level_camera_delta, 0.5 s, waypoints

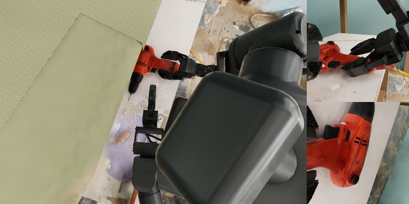R 35 821 348, -81 47 35, 22 -30 93, 54. L -1 738 201, 8 31 95, 0 95 -31, 0. Camera 845, 0 98 20, 100 0 0

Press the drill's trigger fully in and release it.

R501501501500501499522 L500500500500500500500
